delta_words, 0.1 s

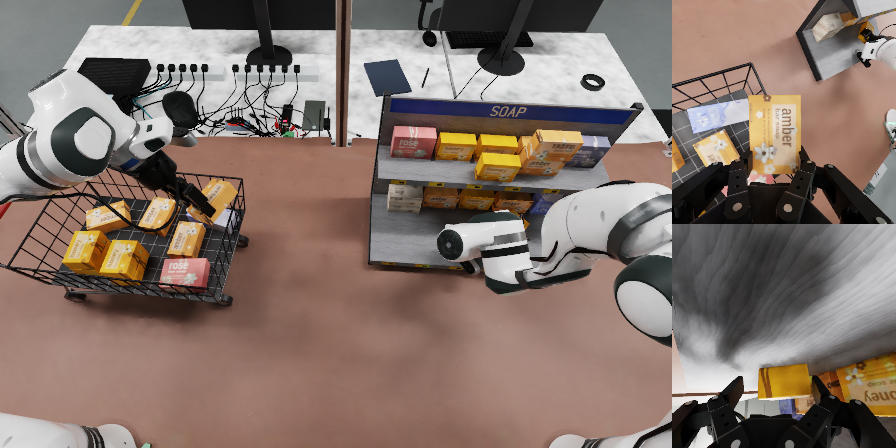R 487 947 567, 66 61 45, -51 -7 86, 89. L -294 697 482, 43 90 -6, 76 -40 -51, 58. Camera 1011, 0 84 54, 100 0 0

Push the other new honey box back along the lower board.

R up 1 away 9 tipnear 5 ccw 1 tipleft 5 open 1 L right 0 close 40
